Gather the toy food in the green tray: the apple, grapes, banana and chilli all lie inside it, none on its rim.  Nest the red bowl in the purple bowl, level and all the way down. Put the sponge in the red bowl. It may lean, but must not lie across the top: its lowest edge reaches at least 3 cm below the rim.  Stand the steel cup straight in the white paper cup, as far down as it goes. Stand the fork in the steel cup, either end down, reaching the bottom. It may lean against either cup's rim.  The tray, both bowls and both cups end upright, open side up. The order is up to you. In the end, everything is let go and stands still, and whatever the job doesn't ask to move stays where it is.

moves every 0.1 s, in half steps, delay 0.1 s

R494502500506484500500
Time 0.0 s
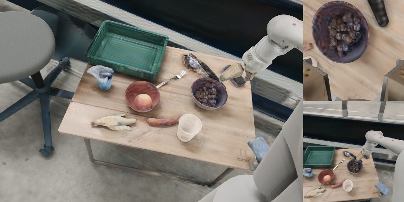C556 R603679402473596497409473468150e624573317

R489504500511470500500
R486506497513466499492
R487506496513464499492
R487504498513464499492
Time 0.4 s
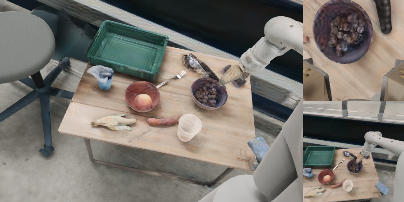C556 R601680402474597499418477448145e624573316

R487502498513466499495
R487502498513464499493
R490502498513464499495
R490504498511464497494
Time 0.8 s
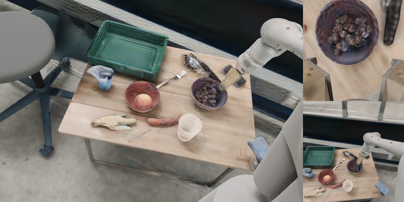C556 R599681402475597501435484426136e625574315

R490504498511466497500
R487504498511466497494
R490504498513464496495
R490502498513464496493
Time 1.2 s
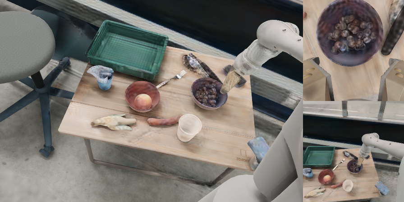C556 R597682401477597503456492411129e625574315

R490502498511464497495
R492504500511464497494
R492506500511464497500
R492508497511464497493
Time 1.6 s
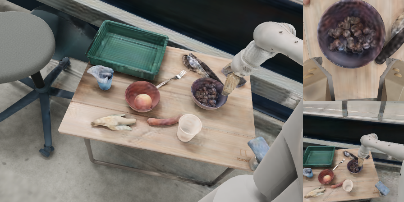C556 R596682402479598505482501402121e625574314

R492510497511464497495
R493510499510464496493
R492510500510466496500
R492510500510466496493
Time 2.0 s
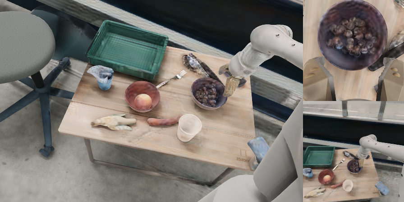C556 R595684402480598508508509401113e626575314

R493510499511464494500
R493510499511464494494
R493510499510464496500
R494510500510464496494
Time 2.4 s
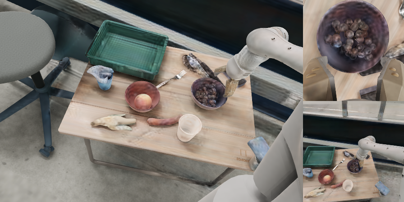C556 R593686402481598510535516408105e626575313

R494512500510464496495
R494512500509464494493
R494514500510464493495
R492514500510464493494
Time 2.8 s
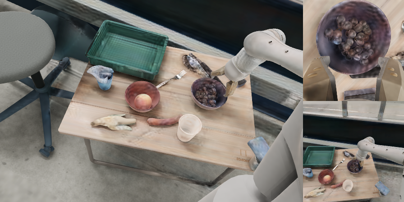C556 R593688402482598513559521422097e627576313

R493514499509464494500
R494514500506478497500
R497514500503490500500
R497514500501494499500
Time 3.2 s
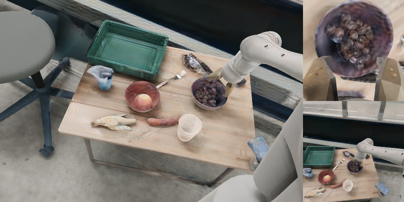C556 R592690403483598514574522436093e627577314

R496512501501496499500
R493512501501494499500
R494510500
R496506499
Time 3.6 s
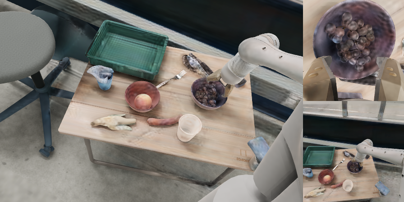C556 R591692403484598515576522439093e627578315

hold
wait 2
R494520503
R491538506
R489550506
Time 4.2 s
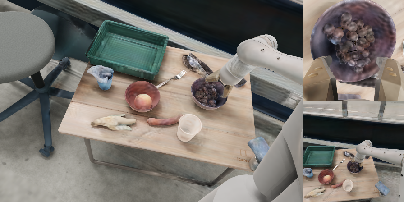C556 R591695403484597515576522440093e627579316

R491550506499500501500
R490548504499498501492
R493544504499500501492
R494530506500500500489
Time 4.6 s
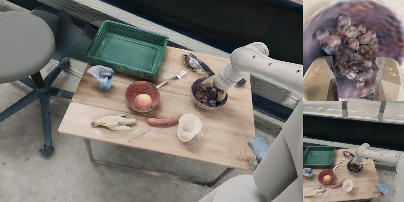C556 R588704404483597515577523440088e627584320

R499518504499502499493
R501510501499502499460
R503506500500500500460
R501502499500500500460
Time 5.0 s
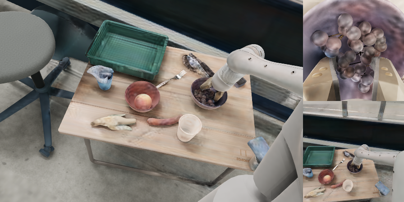C556 R588707405483597515577522440064e627586323

R501504496499500501460
R501502496499500501460
R500502497499500501460
R500502497
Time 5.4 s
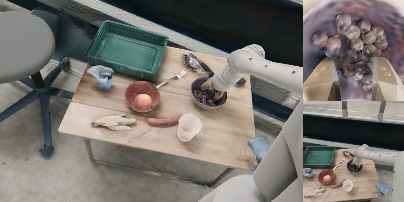C556 R588707406483597515577523440060e627586322

R500482497
R500460497
R501440504
R501432507
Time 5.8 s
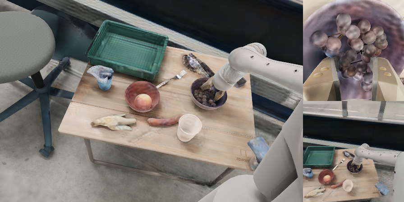C556 R588704404482598513577522440060e627584321

R503454509
R503476509
R501490504
R500492506
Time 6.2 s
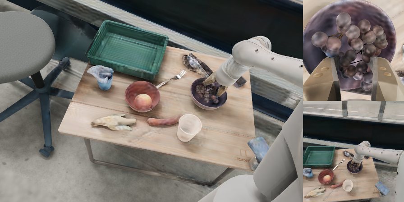C556 R588698404482598513577522440059e626581319

R500492506
R500494503
R500496503
hold
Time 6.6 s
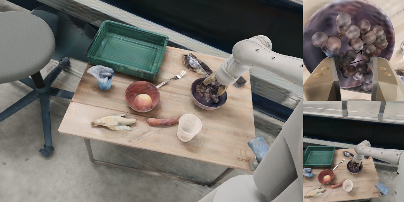C556 R588697405482597514577523440059e626580319

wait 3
R499474501
R494446503
R479440518501504499490
R463450531504508499490
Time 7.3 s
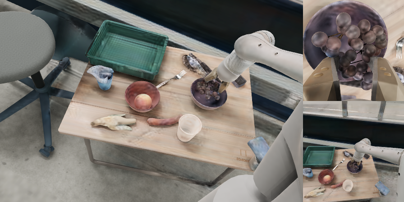C556 R587690406482597514576522439059e625578318

R444468538503508500490
R442478540503508500490
R437488542503508500490
R440492542503508500490
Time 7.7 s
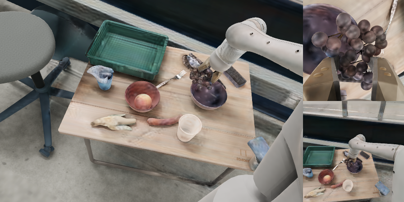C556 R577684413483597517572524434059e620576322

R439496543503508500490
R439502543503510500490
R437506542503510500490
R439506540503510500490
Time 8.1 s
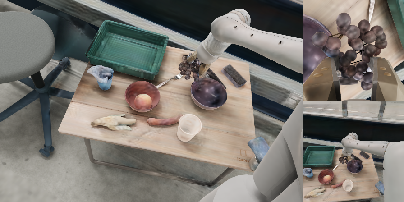C556 R566683421485597521566526430059e613577330

R440506542501510501490
R439506543503510503490
R439506540503512500490
R439506540503512500490
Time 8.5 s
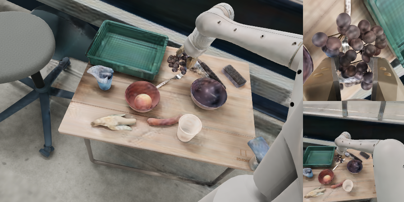C556 R554683430485596524560528425059e606579338

R437506542504510501490
R439508540504510501490
R439506540503510500490
R437506542501510501490
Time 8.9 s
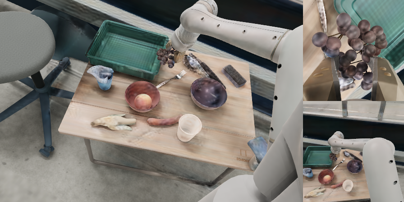C556 R543684438487595528553531421059e598581345

R439506540503512503490
R440508539504512501490
R439508540504512501490
R436508540503512503490
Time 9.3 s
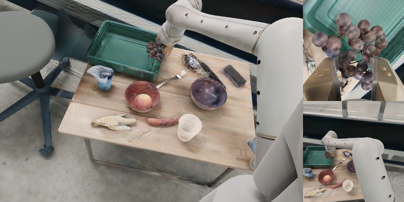C556 R531684447488594532545534417059e589584352

R439508540503510503490
R439506540504510501490
R439506540504510501490
R437508539503510503490
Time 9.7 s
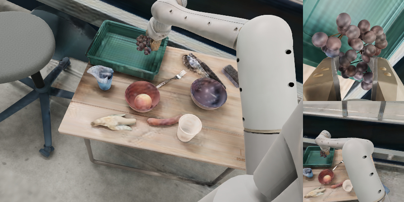C556 R519684456488593536537537415059e578588358

R439508540501512501490
R439508540503512500490
R436508540504510501490
R437510539503508503490
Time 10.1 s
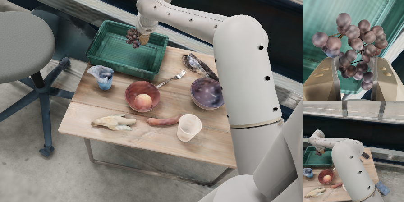C556 R508684464490592539528540413059e567593363

R440514539503510503490
R439518538503510503490
R440524536503508500490
R440528536503508500490
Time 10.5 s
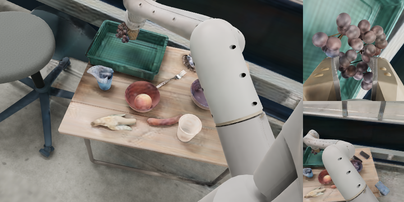C556 R496686473490590542521543412059e555600367

R443542533503508503490
R447550529503508503490
R464564521501506501490
R473572512500504500490
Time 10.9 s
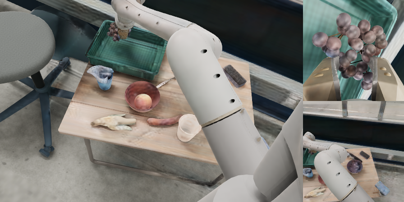C556 R486693479491589545515546412059e543611371

R490574504
R497568500
R501540499
R500520500
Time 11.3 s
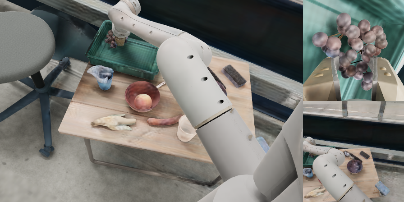C556 R484705480491589544514545412059e539619372

R499512501
R500510500500500500522
R500506500500502500522
R500502500500502500519
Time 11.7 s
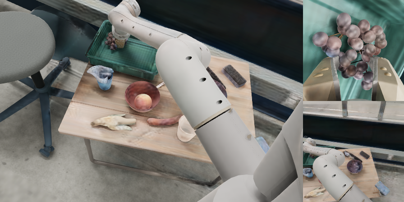C556 R484707481491589544514545412069e539621372

hold
hold
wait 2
R501484496
R503468492
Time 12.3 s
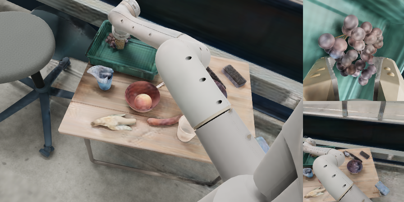C556 R484707480492589544513545412080e539620372

R504448490
R506442489
R503460494
R501482499
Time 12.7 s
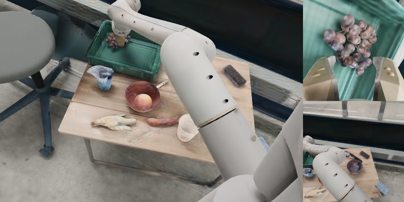C556 R484699478492589545513545412080e541614371

hold
hold
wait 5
R504480487497506503500
R509458475494514506500
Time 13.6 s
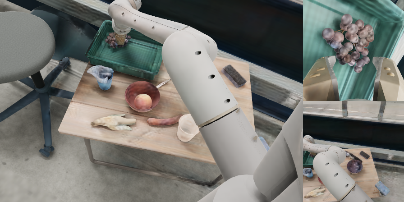C556 R484698478492589544512545411080e542611371

R516450459491520508500
R519460448490522510500
R523472441490524510500
R525478439490526510500
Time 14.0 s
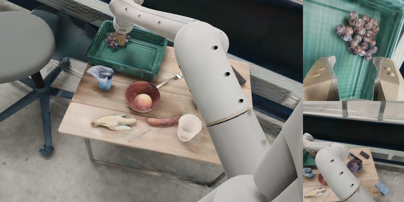C556 R487691468493592539496539408080e548602368

R525484437489526508500
R526486435489526508500
R526490435489528508500
R528492437489528508500
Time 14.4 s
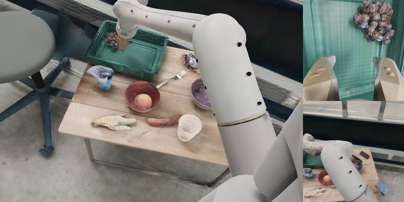C556 R492688455494594533475530408080e557593365

R525494437489528508505
R526494435487530507505
R525496434489532506500
R523496435489532506500
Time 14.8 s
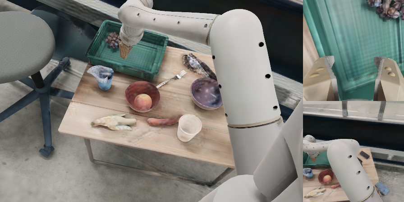C556 R497688441495597526453521414084e564587361

R523496435489530506500
R526494435489532506500
R526496435487532504500
R526496435487532504500
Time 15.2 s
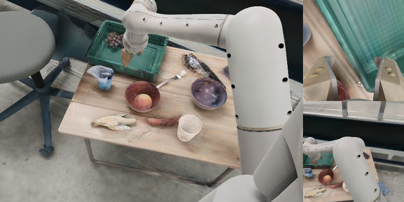C556 R501688428497598518433511426085e570582357

R525496437489530503505
R526496435489530503505
R525496434490530501500
R526498435490530501500
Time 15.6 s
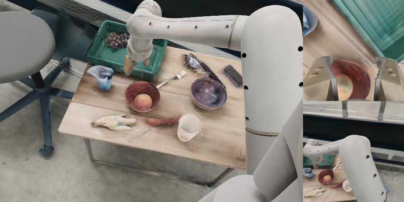C556 R506687414498599510418504443089e576578352

R523498435490528501500
R525500437492526500500
R515498463494514500500
R512500469497510500500
